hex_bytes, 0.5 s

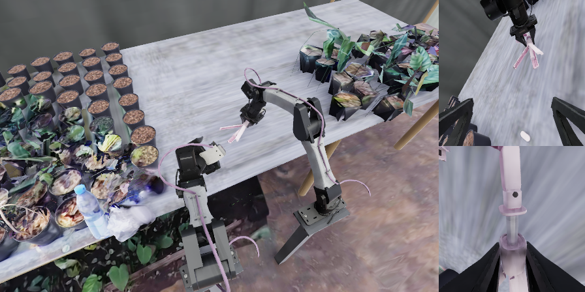R 131 845 791, -22 97 11, 75 25 -62, 27. L -45 715 541, 33 31 89, 59 67 -45, 90. Camera 1821, 0 79 61, 100 0 0

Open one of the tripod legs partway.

7AD7587078C27BC7E3FFF82E8A9A5780CA62A1C000
